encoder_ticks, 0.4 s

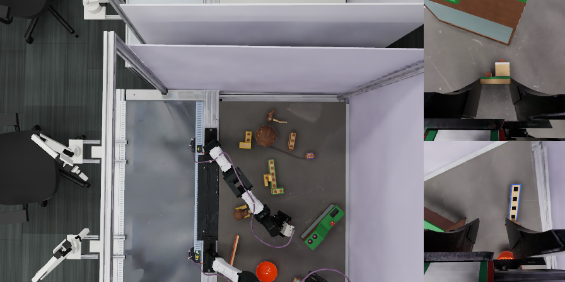R joints -11 129 119 -44 -4 10, 548 -395 119, 58 -4 -81, -27 -95 -15, 66. L joints -53 131 91 4 -28 -18, 415 -120 41, 80 -30 -52, -35 -94 0, 63. Camera 56 289 2009, -3 2 -100, 100 1 -3
1926,3511,3399,1551,1997,2157,66,1445,3536,3083,2095,1735,1848,63

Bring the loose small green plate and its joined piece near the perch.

1893,3549,3366,1583,2038,2091,65,1443,3539,3090,2097,1724,1846,22
